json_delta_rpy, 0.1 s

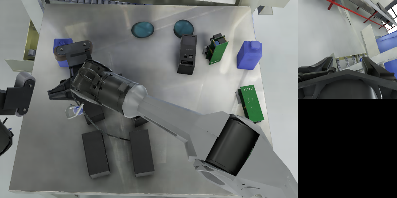R 327 168 35, 38 26 -89, -34 93 12, 44. L 272 359 193, 68 53 -51, 72 -31 63, 59. Camera -4 20 712, 41 -1 -91, 1 -100 2

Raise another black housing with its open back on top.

{"right": {"position": {"x": -1.7, "y": -1.8, "z": 7.5}, "rotation": {"roll": -0.2, "pitch": 0.3, "yaw": -0.2}, "grip": 0.00}, "left": {"grip": 0.70}}
